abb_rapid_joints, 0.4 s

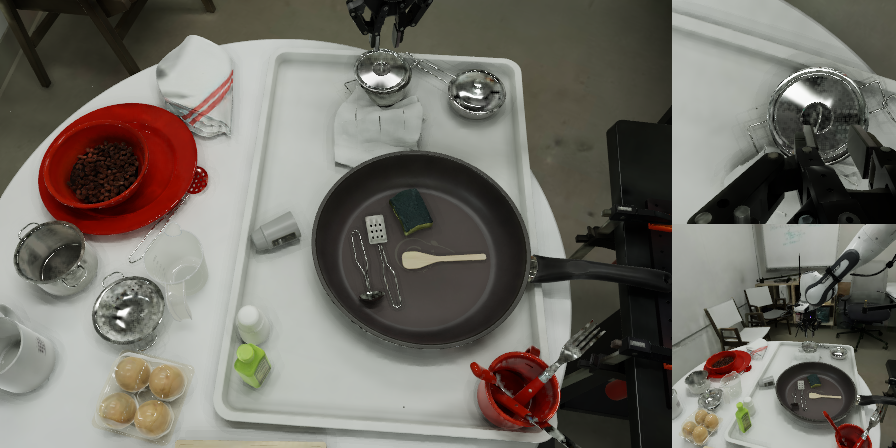R joints -51 45 19 -96 -23 138 -128, 565 -384 112, 1 -4 -100, -94 -33 0, 30. Camera 557 303 785, 6 -45 -89, -99 -13 -1
MoveAbsJ [-50.9,45.3,19.4,-95.6,-23.2,138.5,-128.5], vmax, fine, tool0;
g_MoveTo 29.9;

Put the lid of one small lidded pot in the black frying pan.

MoveAbsJ [-51.2,47.7,20.3,-92.2,-21.2,135.7,-130.9], vmax, fine, tool0;
g_MoveTo 30.2;
